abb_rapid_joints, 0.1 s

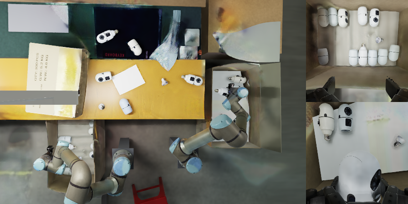R joints 43 -46 104 -148 -90 -130, 506 -600 447, 0 1 -100, -99 11 0, 69. L joints 162 -60 118 -148 -91 -17, 32 784 513, 0 0 -100, -100 0 0, 88. Camera 520 190 2660, -4 -8 -100, 0 -100 8
T_ROB_R: MoveAbsJ [42.6,-46.1,103.8,-148.1,-89.6,-130.2], vmax, fine, tool0;
T_ROB_R: g_MoveTo 68.8;
T_ROB_L: MoveAbsJ [162.2,-60.3,117.9,-148.0,-90.7,-17.0], vmax, fine, tool0;
T_ROB_L: g_MoveTo 87.6;

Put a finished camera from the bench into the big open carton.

T_ROB_R: MoveAbsJ [42.3,-35.1,96.0,-151.2,-89.6,-135.5], vmax, fine, tool0;
T_ROB_R: g_MoveTo 28.7;
